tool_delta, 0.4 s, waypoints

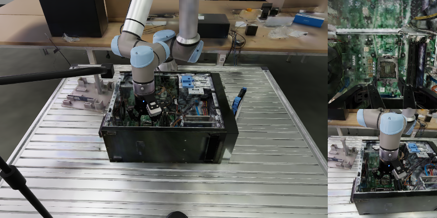R -70 635 609, 0 99 -10, 100 0 -2, 48. Camera 688, 0 67 75, 100 0 0

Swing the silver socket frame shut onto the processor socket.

R496500520500496500490
